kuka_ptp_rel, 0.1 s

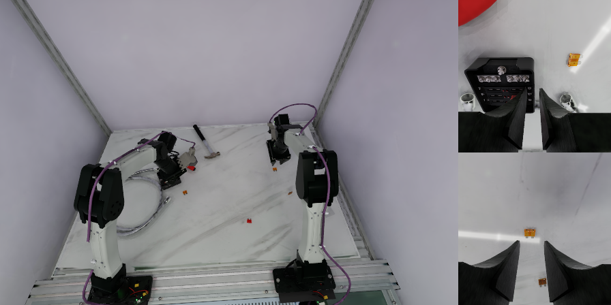R joints 0 126 101 -47 -1 -4, 467 -299 49, 32 2 -95, 9 -100 1, 36. L joints -18 121 92 -51 10 48, 399 176 40, 11 -22 -97, -91 -41 0, 19. Camera -91 -61 842, 62 -2 -78, -5 -100 -1

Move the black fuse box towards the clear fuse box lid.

R: GRIP(35.0)
L: PTP_REL {A1 -0.01, A2 -1.04, A3 -0.08, A4 0.03, A5 -0.44, A6 0.07}
L: GRIP(19.2)
